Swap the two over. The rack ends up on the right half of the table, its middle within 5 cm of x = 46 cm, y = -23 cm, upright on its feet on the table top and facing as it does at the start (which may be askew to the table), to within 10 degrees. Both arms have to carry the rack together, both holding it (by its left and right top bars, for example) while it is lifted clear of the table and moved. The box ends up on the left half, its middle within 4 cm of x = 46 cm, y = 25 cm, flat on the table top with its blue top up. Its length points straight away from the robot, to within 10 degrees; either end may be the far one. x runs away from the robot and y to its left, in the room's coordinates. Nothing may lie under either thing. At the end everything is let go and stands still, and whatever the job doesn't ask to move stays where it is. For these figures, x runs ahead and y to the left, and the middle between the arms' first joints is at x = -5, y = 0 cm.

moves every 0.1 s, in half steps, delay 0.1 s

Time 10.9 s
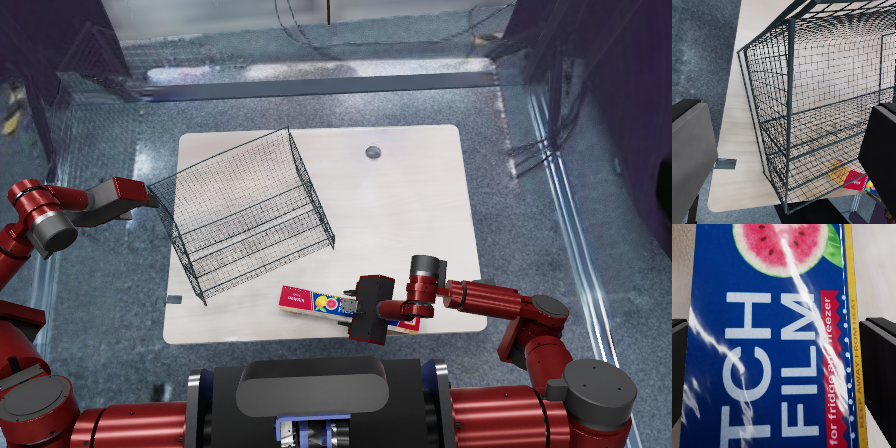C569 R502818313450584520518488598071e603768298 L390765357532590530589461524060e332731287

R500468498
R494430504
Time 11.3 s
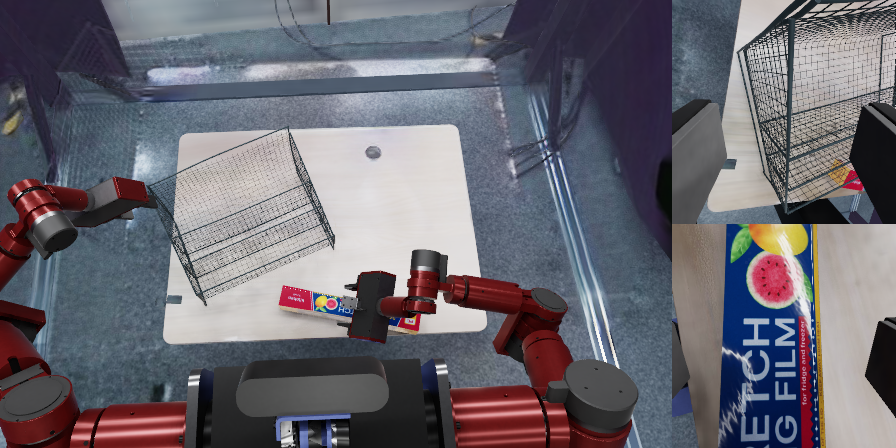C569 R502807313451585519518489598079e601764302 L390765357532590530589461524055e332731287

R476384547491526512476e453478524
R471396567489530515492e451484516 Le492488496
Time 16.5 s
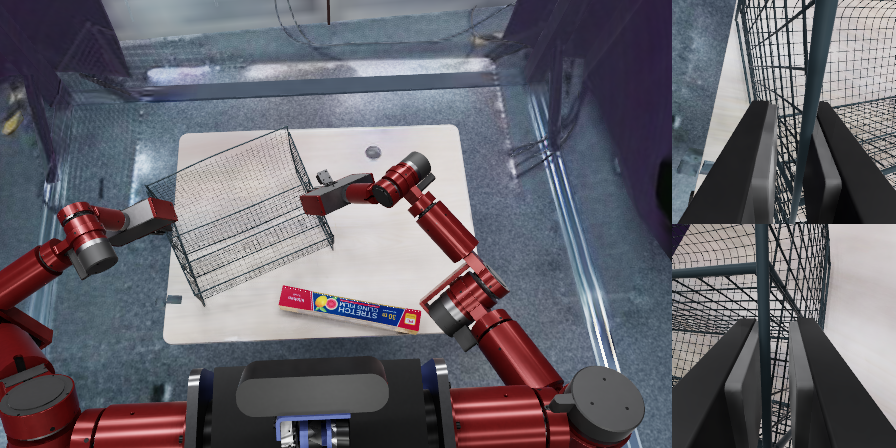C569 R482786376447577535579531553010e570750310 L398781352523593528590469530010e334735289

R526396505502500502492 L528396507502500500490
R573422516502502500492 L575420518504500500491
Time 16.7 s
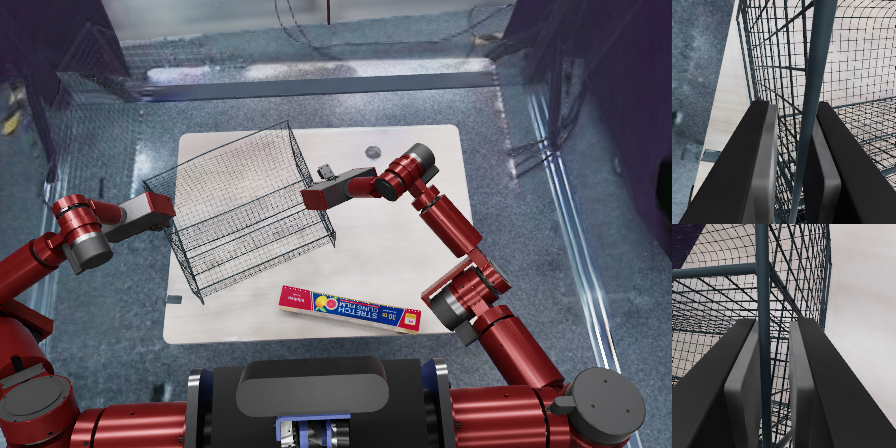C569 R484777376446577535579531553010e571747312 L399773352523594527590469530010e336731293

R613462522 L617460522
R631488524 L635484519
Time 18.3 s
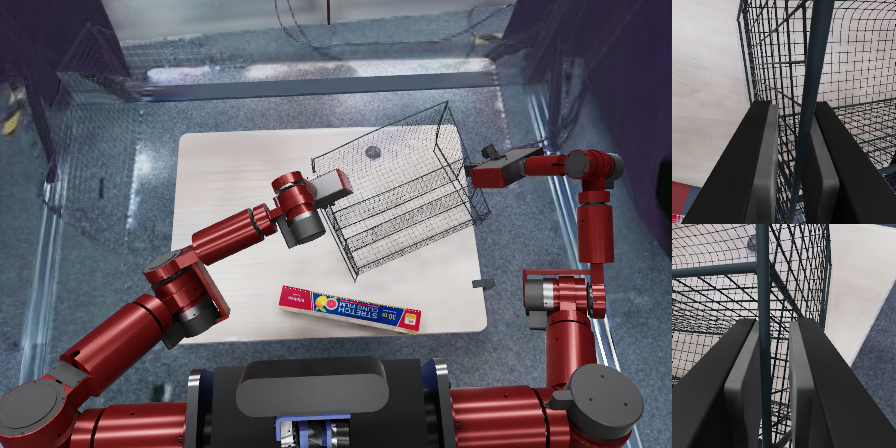C569 R576783390447577536579531553010e621757305 L492779366523593528590469530009e422730309

R500524498 L500522500e511526488
R500510498 L500510500e511518488
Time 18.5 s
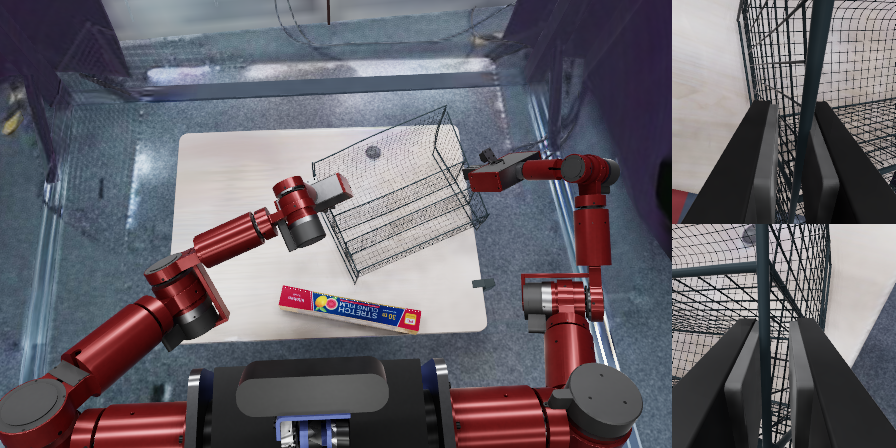C569 R576787390447577536579531553010e621758304 L491782366523593529590469530009e422732309

L502506496
hold
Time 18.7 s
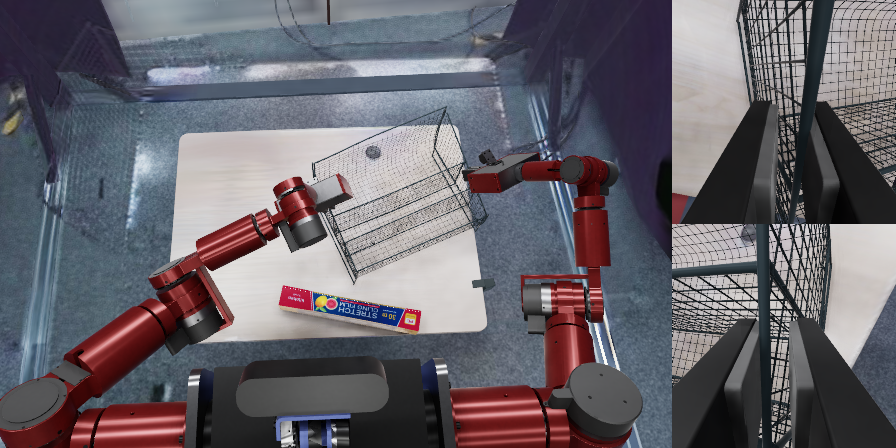C569 R576788390447577536579531552010e621758303 L491783366523593529590469530009e423734308

hold
R500500500500500500540 L500500498500500500540
R498500500500500500540 L500500498500500500540
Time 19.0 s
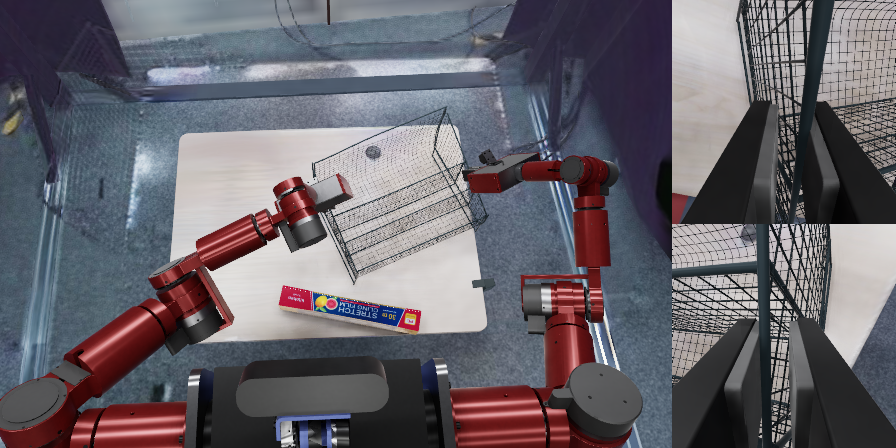C569 R576788390447577536579531552010e621758303 L491783366523593529590469530009e423734308

R498500500500500500533 L500500500500500500533
R500500500500498500512 L500500500500500500512
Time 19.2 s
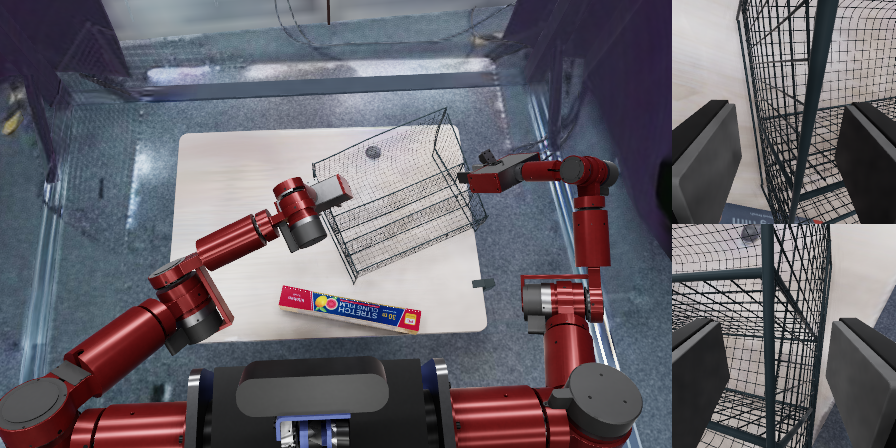C569 R576788390447577536579531552048e621758303 L491783366523593528590469530047e423734308

R504488502 L496484492
R508476504 L493468484
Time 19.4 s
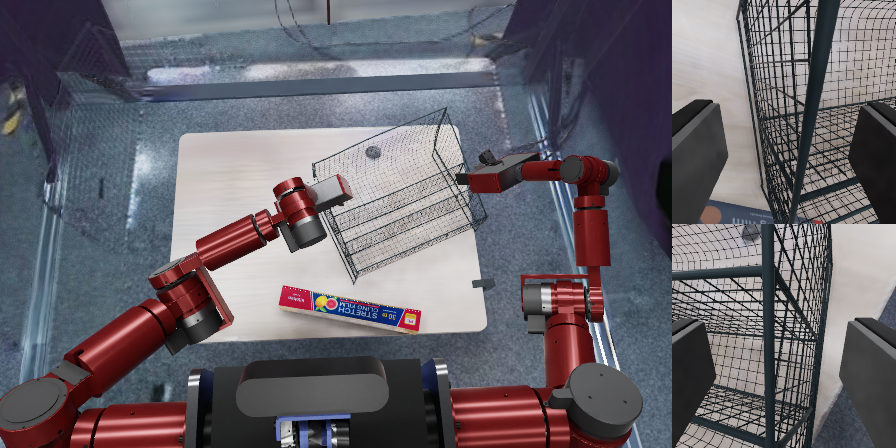C569 R576787390446577535579531553055e621758304 L491783366523593528590469530054e422734308

R519448511 L498470454508518498500e482544493
R529426515 L502474426514538499500e471572485
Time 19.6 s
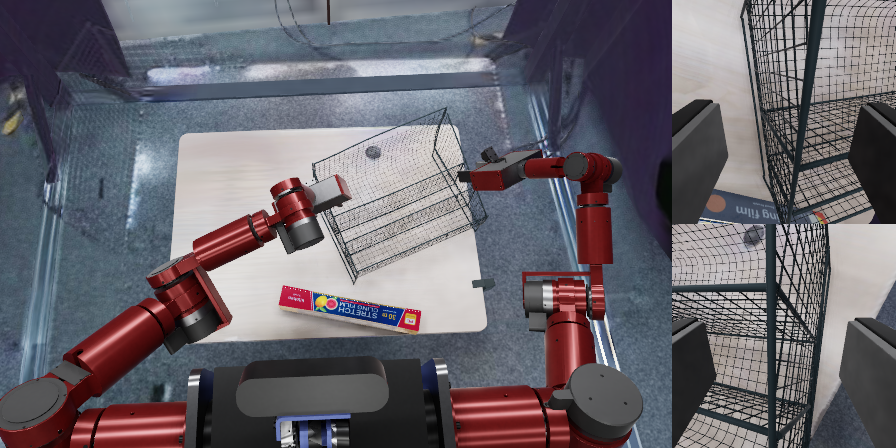C569 R577784390446577535579531553055e621756305 L491779363523593529591469527054e421736308

R535418520 L508496420518550497524
R539420520 L509506430524556497524
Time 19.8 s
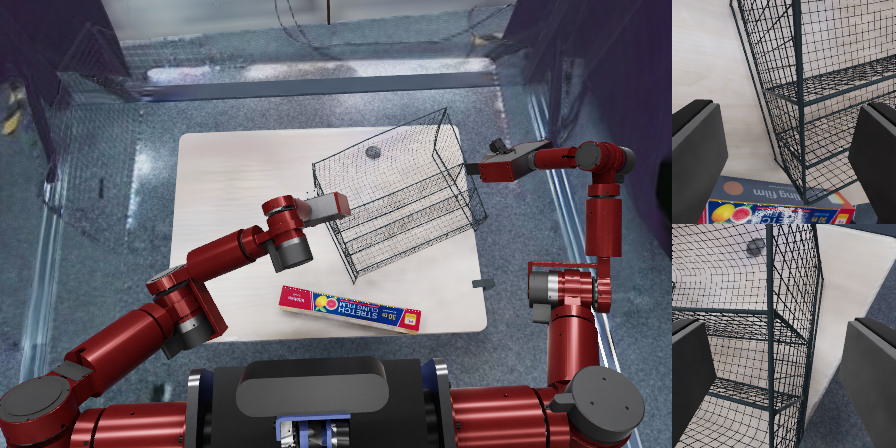C569 R581776392446577535579531553055e623751308 L491776355529591531594467509061e418744306

R529442517 L507516438524558499509
R517464511 L507518442522558499500e469564470
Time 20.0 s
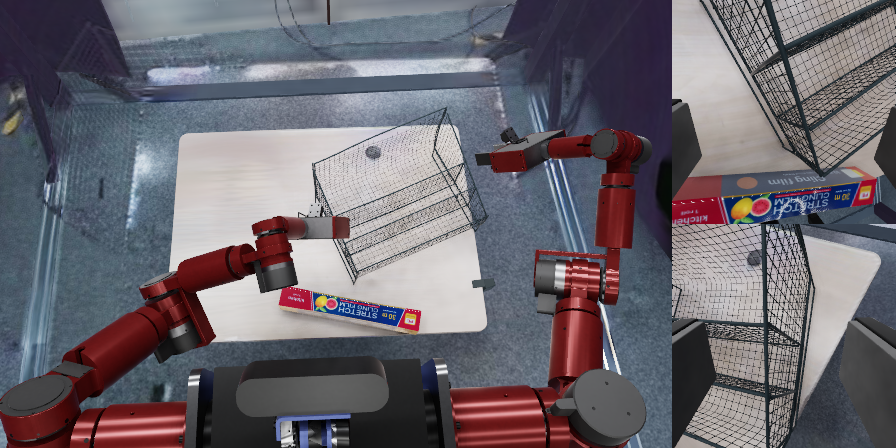C569 R584768393446577535579531553055e624746310 L493777347537587532593466484078e413750305

R508484504 L507520444522558499500e476566465
R502496502 L513522443522558497500
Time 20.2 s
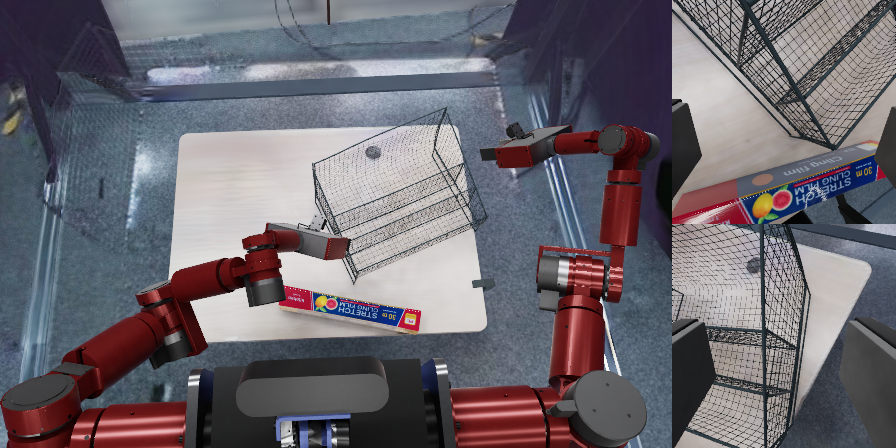C569 R586766394446576536579531553055e625744311 L494778341544584530586469460078e409756302

R500498502 L509524448524556499500
L506526452522556499500e475544469
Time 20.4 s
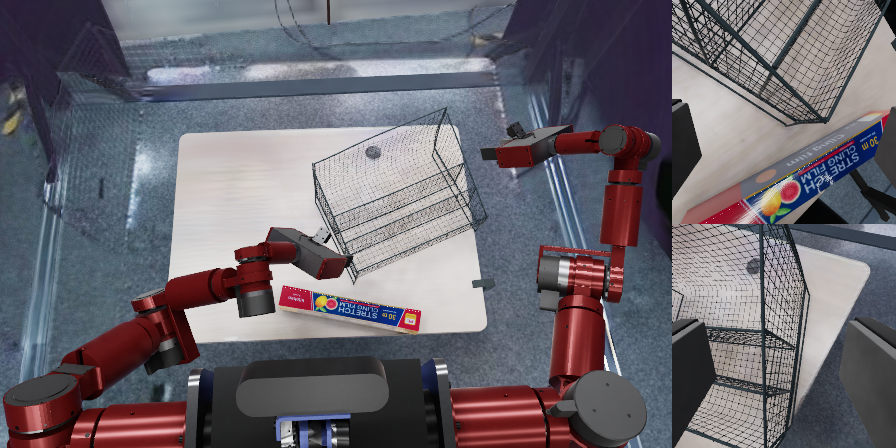C569 R586765394446576536579531553055e625744311 L495780337551582528578471444078e406760301

L510528450522558499500
L513530449522558497500
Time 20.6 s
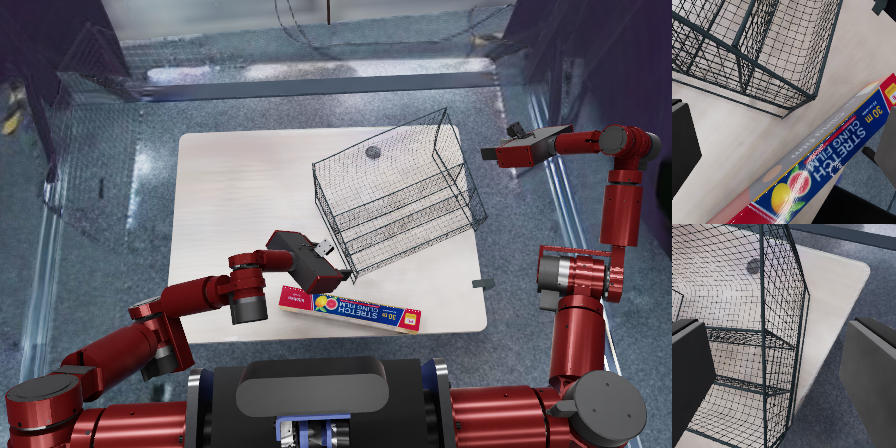C569 R586765394446576536579531553055e625744311 L497783330558578522559479422078e403765297

L510532452522558499500e485532471
L512536453522556499500e491528474
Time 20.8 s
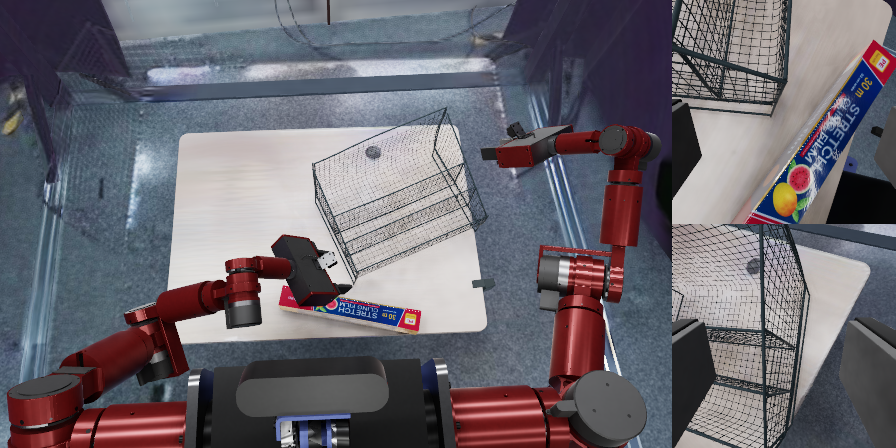C569 R586765394446576536579531553055e625744311 L498786325563576515539487409078e400768295

L519540449522556497500
L514548451524558499500
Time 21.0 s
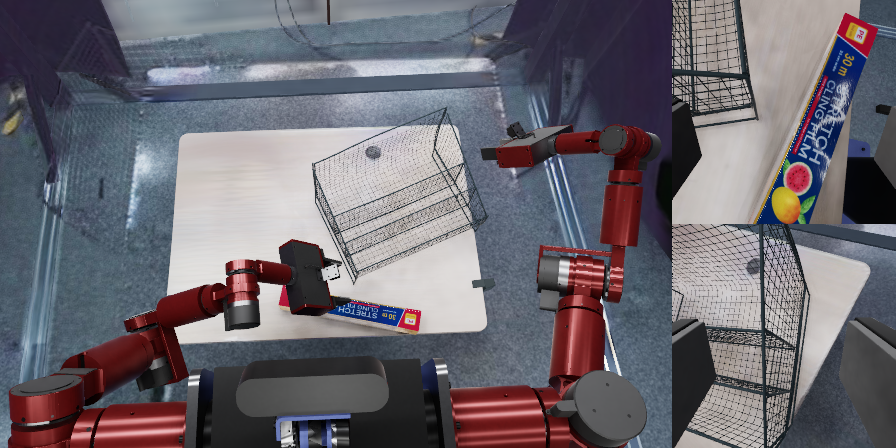C569 R586765394446576536579531553055e625744311 L500789319566574508517495402078e399771292

L518564459520550499500e505524472
L524574465516542499500e518526465
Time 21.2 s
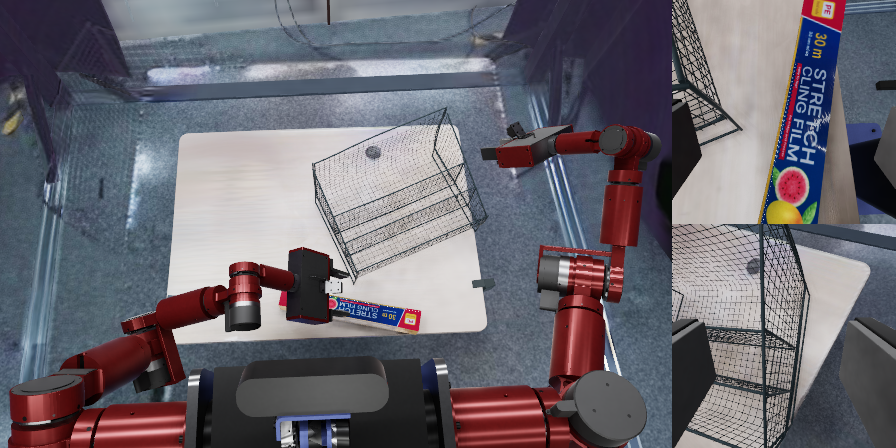C569 R586765394446576536579531553055e625744311 L502795315568574500496504400078e398772291

L521560477508522500500
L512546495
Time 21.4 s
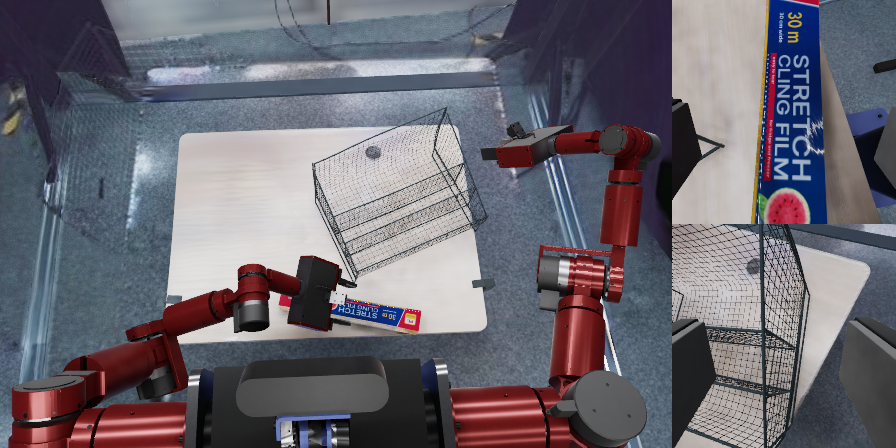C569 R586765394446576536579531553055e625744311 L504803312567574495483510402078e400775287

L506524498e515516475
L502506498e513512481
